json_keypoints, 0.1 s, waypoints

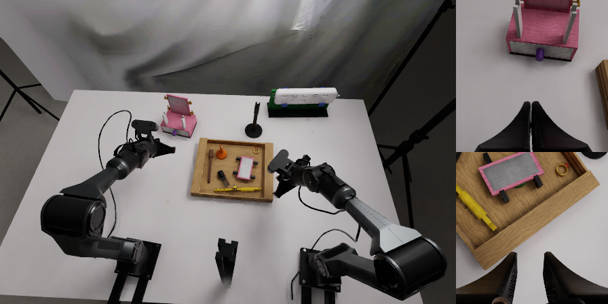R 260 -170 145, 41 24 -88, 76 -62 18, 22. L 365 272 147, 68 -2 -73, -6 -100 -3, 0. Camera -119 -6 930, 51 2 -86, 5 -100 0
{"right": {"points": [211.6, -198.7, 250.4, 244.2, -156.7, 140.8, 276.4, -183.0, 148.4]}, "left": {"points": [283.6, 274.3, 234.9, 364.4, 261.6, 146.6, 365.6, 281.6, 147.1]}}

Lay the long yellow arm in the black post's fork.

{"right": {"points": [213.5, -188.9, 244.7, 243.0, -145.7, 134.6, 277.0, -170.1, 142.4]}, "left": {"points": [264.8, 283.4, 240.4, 342.7, 272.0, 149.4, 343.6, 292.0, 149.8]}}
